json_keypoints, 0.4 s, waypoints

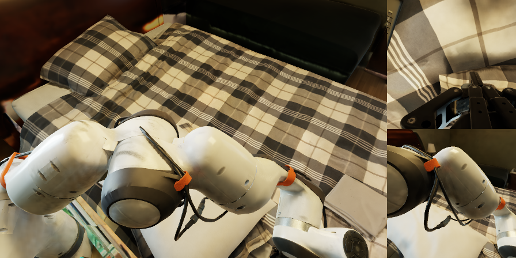R 433 -482 389, 4 23 -97, -95 30 3, 0. Camera 117 -393 1230, 48 42 -77, 66 -75 0
{"arm": {"points": [427.6, -510.1, 505.2, 442.1, -485.3, 388.2, 423.0, -479.2, 388.9]}}

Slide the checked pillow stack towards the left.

{"arm": {"points": [430.3, -515.3, 447.6, 448.3, -490.4, 331.1, 428.9, -484.3, 331.2]}}
